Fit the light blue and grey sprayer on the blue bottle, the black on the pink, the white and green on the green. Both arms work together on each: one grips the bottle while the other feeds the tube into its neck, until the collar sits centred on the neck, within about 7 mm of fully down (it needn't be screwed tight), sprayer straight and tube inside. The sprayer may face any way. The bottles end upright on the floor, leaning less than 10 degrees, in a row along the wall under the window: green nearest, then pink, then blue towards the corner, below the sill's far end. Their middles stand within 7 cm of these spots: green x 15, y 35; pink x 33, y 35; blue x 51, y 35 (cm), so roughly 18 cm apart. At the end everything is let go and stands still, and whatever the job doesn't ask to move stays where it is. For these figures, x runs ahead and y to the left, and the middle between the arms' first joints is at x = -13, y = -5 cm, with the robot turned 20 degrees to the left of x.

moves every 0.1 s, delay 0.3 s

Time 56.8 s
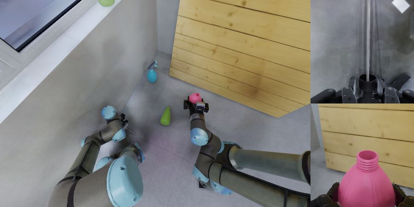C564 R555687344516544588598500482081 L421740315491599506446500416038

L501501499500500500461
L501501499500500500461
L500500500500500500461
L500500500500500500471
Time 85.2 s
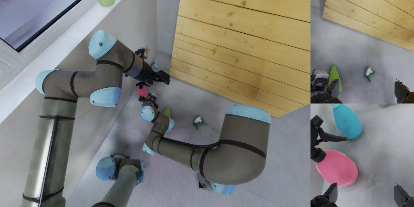C564 R478715354495578563584537461087 L501626332553583517583455466087

R502501499
hold
hold
hold
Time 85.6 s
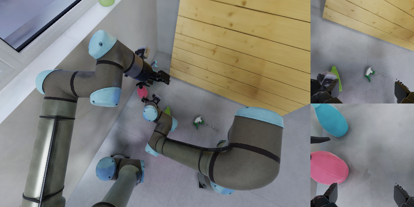C564 R482715350496581558579538452087 L501626332553583517583455466087

R504501501499501501500
R514504502497506501500
R530508504494512502500
R546511505491519503500
R560513505489525504500
R571516501488531504500
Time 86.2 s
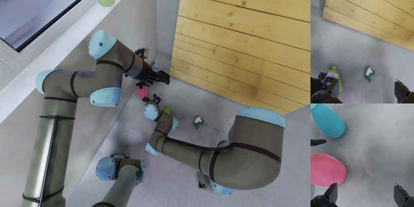C564 R487717351499583556575537446087 L501626332553583517583455466087

R580517496487536504500
R586516489486540504500
R590514482486543504500
R589511474486545502500
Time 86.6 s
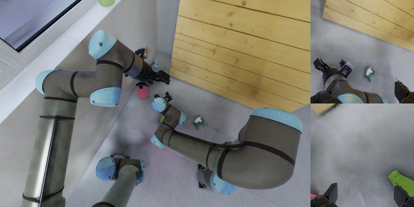C564 R507721352510590543553532422087 L501626332553583517583455466087

R586509467487546501500
R579505461487545500500
R572502458489543499500
R562500458489540498500
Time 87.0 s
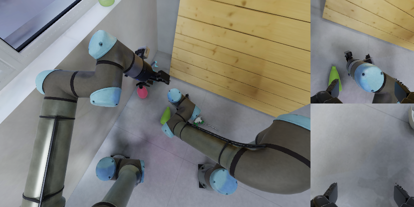C564 R539726345524596517503517402087 L501626332553583517583455466087

R552499460491535497500
R540497465492530498500
R529497472495522498500
R517498482496514499500
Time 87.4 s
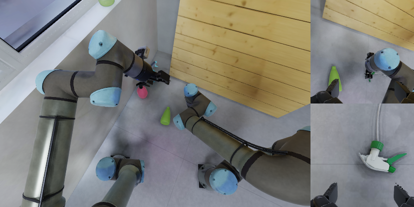C564 R564727330527596490452504412087 L501626332553583517583455466087

R507499492498506499500
R502499498
hold
hold
